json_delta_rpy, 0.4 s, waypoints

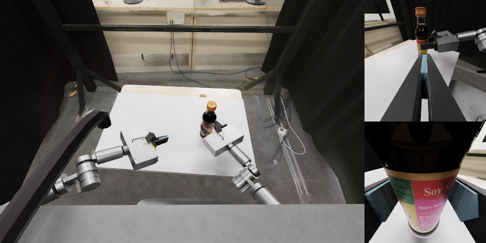R 544 -127 117, 85 49 -18, 50 -87 -1, 61. L 421 70 196, 47 -82 -34, -87 -50 1, 0. Base. Camera 76 -2 797, 58 0 -81, 0 -100 0

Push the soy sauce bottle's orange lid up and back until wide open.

{"right": {"position": {"x": -0.1, "y": 0.0, "z": -0.2}, "grip": 0.50}, "left": {"position": {"x": -0.1, "y": 0.0, "z": 0.0}}, "base": {"forward": 18.7, "left": 4.8, "turn_left": 1.6}}
